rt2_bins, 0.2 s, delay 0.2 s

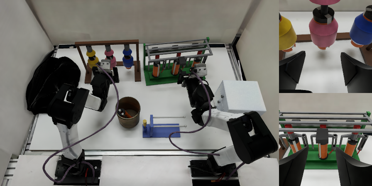R 402 -191 220, 98 12 15, 12 -99 1, 54. L 487 193 105, 99 -7 -8, -7 -100 1, 73. Camera -178 14 954, 52 1 -85, 0 -100 -2

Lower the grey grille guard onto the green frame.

1 128 128 128 128 128 128 91 128 128 128 128 128 128 32
